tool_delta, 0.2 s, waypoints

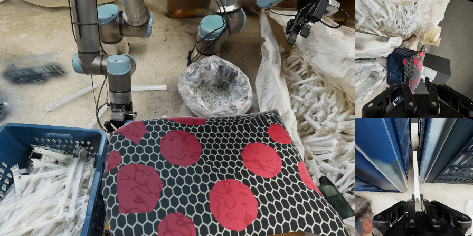R -161 803 403, -1 87 -50, -100 0 1, 18. L 379 419 569, -38 36 -85, 17 -88 -45, 49. Camera 842, 5 84 54, 100 -6 0

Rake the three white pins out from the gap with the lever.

R504499502498500504482 L500500501500500500499
